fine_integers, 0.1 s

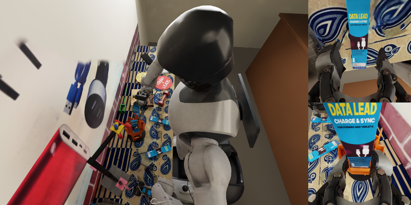R 322 -116 189, 22 93 -31, 97 -23 0, 41. L 170 307 58, 15 -4 -99, -26 -97 0, 59. Camera 168 380 1055, 5 -57 -82, -100 -9 0
32158,-11588,18869,-16321,-12886,-11825,4095,17043,30673,5843,30867,-4077,2406,5948

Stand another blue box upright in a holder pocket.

32985,-11960,18678,-15427,-13725,-11111,2958,17014,30684,5819,30865,-4071,2419,6006
